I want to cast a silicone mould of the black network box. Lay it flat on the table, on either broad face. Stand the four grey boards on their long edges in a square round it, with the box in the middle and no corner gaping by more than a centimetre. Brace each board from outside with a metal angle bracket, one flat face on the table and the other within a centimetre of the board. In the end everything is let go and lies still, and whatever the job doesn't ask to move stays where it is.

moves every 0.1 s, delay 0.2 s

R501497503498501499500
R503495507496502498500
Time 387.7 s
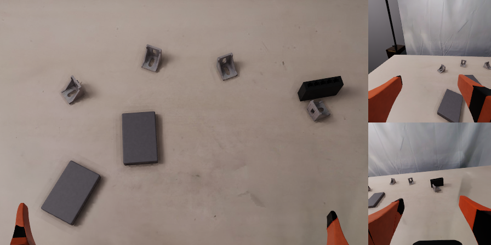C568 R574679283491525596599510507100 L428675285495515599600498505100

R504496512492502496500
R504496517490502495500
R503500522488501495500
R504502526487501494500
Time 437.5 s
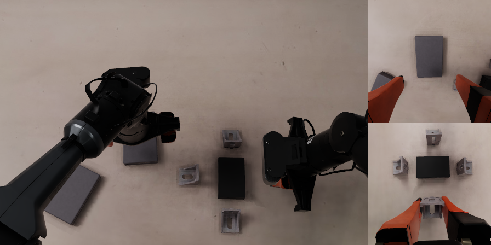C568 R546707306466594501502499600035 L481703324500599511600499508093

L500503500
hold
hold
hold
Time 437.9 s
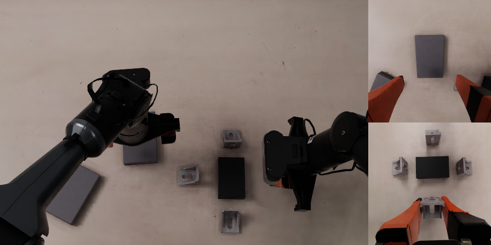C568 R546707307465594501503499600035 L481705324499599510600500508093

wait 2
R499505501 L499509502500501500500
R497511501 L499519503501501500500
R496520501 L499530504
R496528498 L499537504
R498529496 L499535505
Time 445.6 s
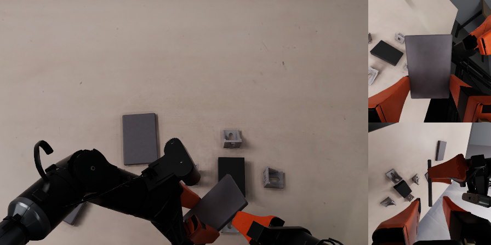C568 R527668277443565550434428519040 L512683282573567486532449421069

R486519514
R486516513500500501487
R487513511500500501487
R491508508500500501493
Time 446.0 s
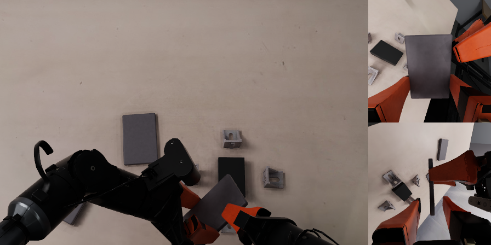C568 R523674281444566549434428521037 L512684282573567486532449421069

R494505505
R497503501
R498500499501499499500
hold
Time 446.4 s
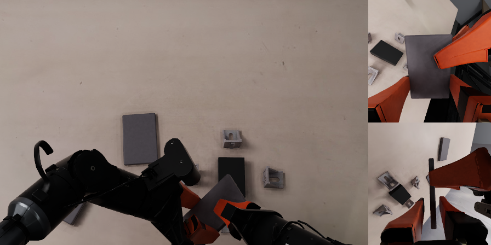C568 R520678284444567549434428522027 L512684282573567486532449421069

hold
hold
hold
R500500499500500500473
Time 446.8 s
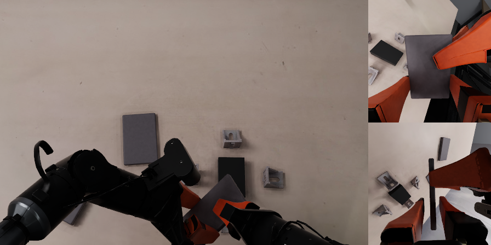C568 R520678284444567549434428522027 L512684282573567486532449421069

R500500499500500500473
R500500500500500500486
R500501500500500500492
R501501500500500500492
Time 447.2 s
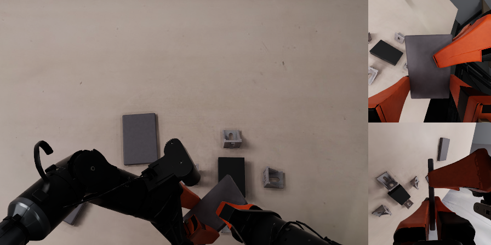C568 R519678284444567549434428521008 L512684282573567486532449421070

R500500499500500500492
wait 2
L500500500500500500524
L500500500500500500524
L500500500500500500520
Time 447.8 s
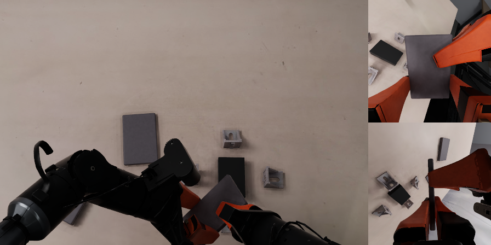C568 R519678284444567549434428521008 L512684282573567486532449421071

hold
hold
hold
hold
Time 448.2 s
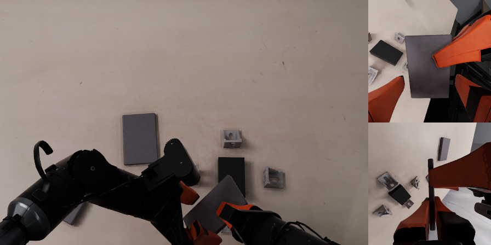C568 R520678284444567549433428521008 L512684282573567486532449420091

L497496501
L494492502
L489488503
L483485505
R502495499 L477489508500499504500
R505489498499501501492 L473493510500497506500
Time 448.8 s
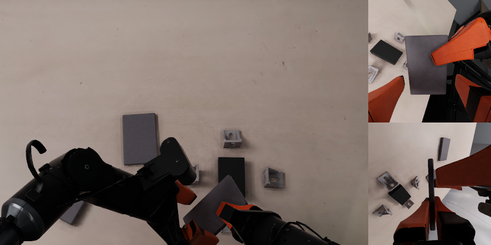C568 R520678284444567549433428521008 L510681282573566486532448421091

R507488500497504502492 L470501512500495509500
R507487502495506502492 L469505513500494511500
R507493508491510501492 L469508513500493512500
R508499512488513500492 L468510514500493513500
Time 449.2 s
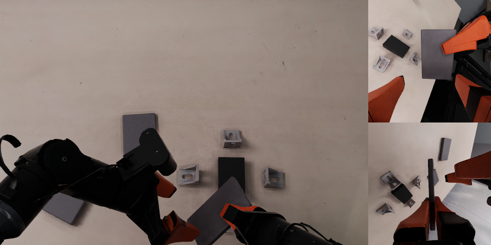C568 R521677283446568549433430524008 L502679285570571488538449422091

R508502517485515500492 L468511514500492513500
R508504519483517500492 L468511515500492513500
R507504520482517500492 L469514515499492514500
R507505520482517501492 L469516515498492514500
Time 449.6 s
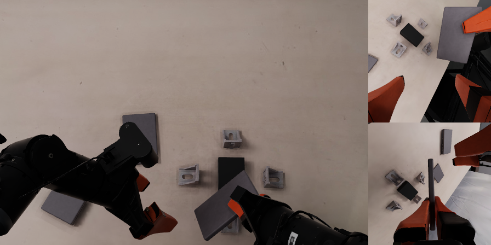C568 R525676288454576546437435544008 L491683289559580493551455427091

R506505521482517501492 L469517515498491514500
R506506521482517502492 L469517516498491514500
R505506521482517502492 L469518519499491514500
R505506522482517503492 L469517521501490514500
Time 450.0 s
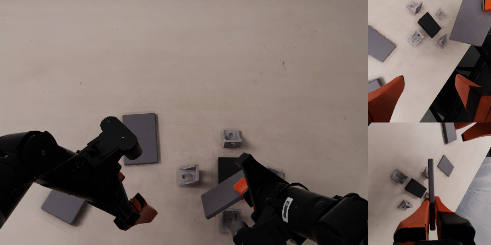C568 R527678294462583540446445563008 L482686292549587496562462431091

R505506522482517504492 L469517521501490514500
R505507522482517504492 L469517520500491514500
R505507523482516505492 L469518520500491514500
R504508523482516505492 L469518519500491514500
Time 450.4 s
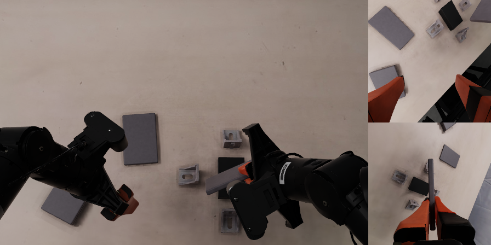C568 R529680301467589531461458581008 L473691296536593499573471438091

R504508524482516506492 L469518519500492514500
R504508524482516506492 L469518519500492514500
R504508524481515507492 L469518519500492514500
R504508523483514508492 L471517518500493513500
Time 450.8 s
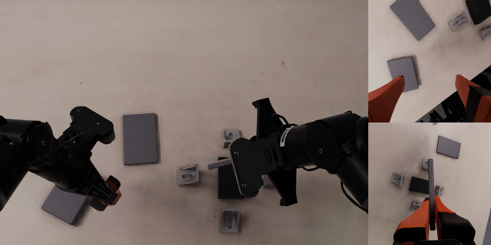C568 R531683309468593519478473594008 L464695300522597500581481445091

R502506516487510507492 L479513515501495510500
R501505513489508506492 L482512513501496509500
R500504511491506505492 L484511512501496507500
R500503511492506505492 L485511512501496507500
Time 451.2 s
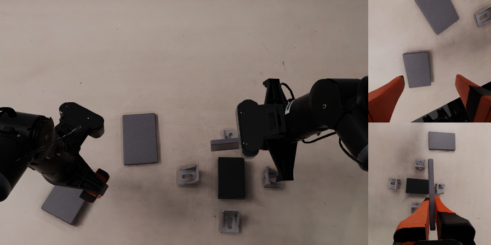C568 R533687316465593509493487599008 L456700303510600499586491450091

R500503509493505505492 L487510512501497506500
R500501506494504504492 L490508511501498505500
R499502504496503503492 L493507508501499503500
R499504504497502503492 L495508506
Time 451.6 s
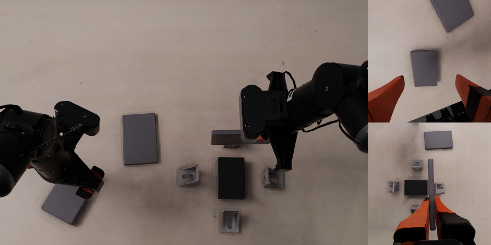C568 R534688320462592505499495600008 L452702305504600499588496453091

R499505504497502503492 L495508505501500503500
R499506505497501503492 L495510503500500503500
R499503505498501502492 L495509502
R499500504 L496508502
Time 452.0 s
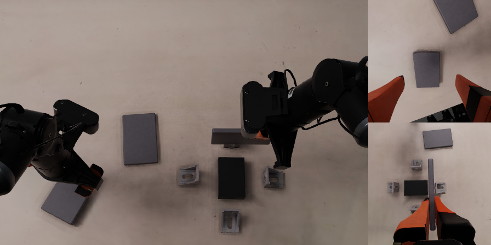C568 R534691321461592502502499600008 L451703306502600500589498454091

R499498502 L497507502
R499498501 L497507502
R499499501 L497507502
R499499501 L497505502
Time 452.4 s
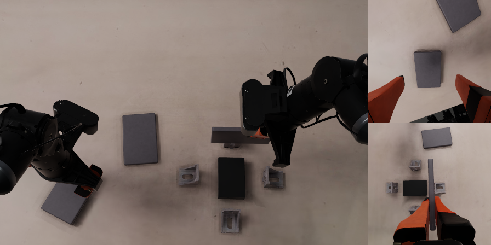C568 R534691322461592502502499600008 L451704306501600500589499454091

L498503501
hold
hold
hold
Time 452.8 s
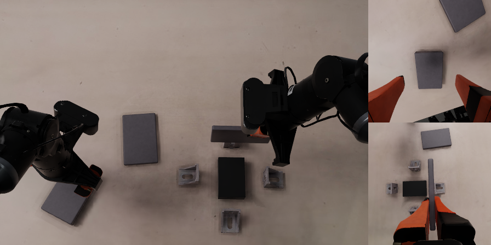C568 R534691322460592502503500600008 L450705306500600500589499454091

hold
hold
R500506500 L502510500
R501512500500499499492 L503520500
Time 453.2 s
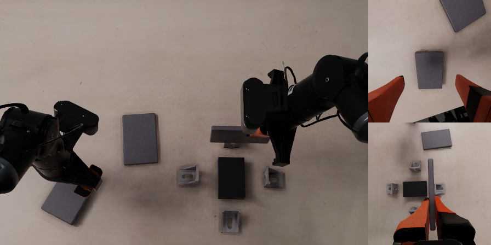C568 R534691322460592501503500600009 L450705306500600500589500454091

R499521499 L504530500
R498528498 L505534500
R497533499 L504532500501501499500
R497534500 L503528501
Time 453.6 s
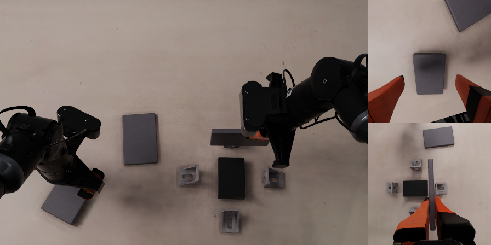C568 R534694321460592500502501600009 L450712306500600499589500454091

R497532502 L503519502
R496529503 L503512502
R496523503 L501505502
R497518502 L499501501500500500500
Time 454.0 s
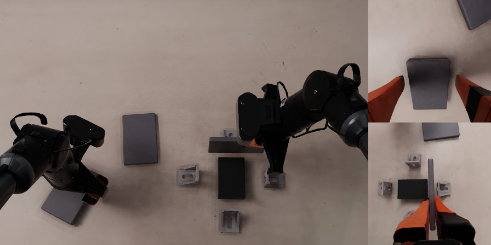C568 R533705321460592499502501600009 L450721306500600500589500454091

R498513500
R499509499
R500504500
R500500501500501500492
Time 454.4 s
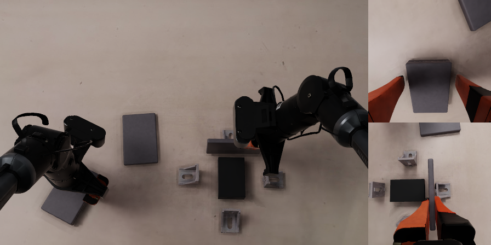C568 R533709322460592500502500600009 L450721306500600500589500454091

hold
hold
L500499500500500500460
L500499500500500500460
L501499501500500500460
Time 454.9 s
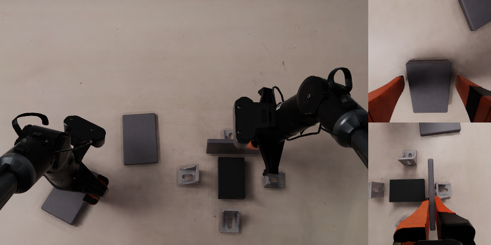C568 R533710322460592500502500600009 L450721306500600500589500454085

L501499501500500500460
L501499501500500500460
L501499501501500500460
hold
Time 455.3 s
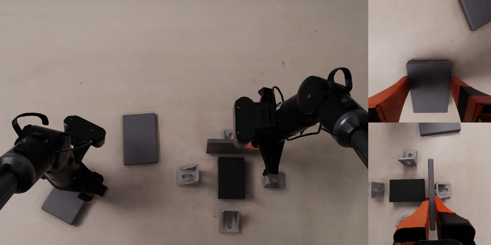C568 R533710322460592500502500600009 L450721306500600500589500454069

hold
R500500500500500500523 L502493501501501499490
R500500500501500500523 L504487502
R500500500500500500517 L506478502501500498490
L506472501502498497490
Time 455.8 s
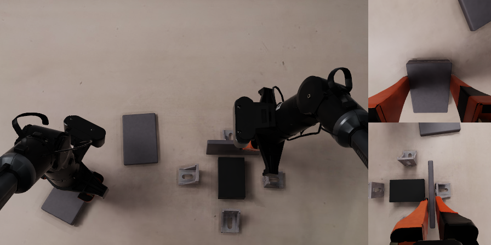C568 R533710322460592500502501600028 L450721306500600500589500454069

R502495500501499499500 L513470495503493494490
R504489501 L518470491504489492490
R506481501 L521473491504487490490
R508474499 L521477492504487490490
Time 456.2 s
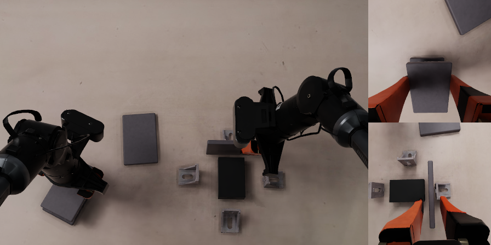C568 R533709323460592501503500600030 L452714306503600502590498457069

R504471491497504502500 L520480494504488489490
R500471483493509504500 L521481497505488489490
R492473477490513506500 L521481497505488489490
R487476473488516508500 L521482497504488489490
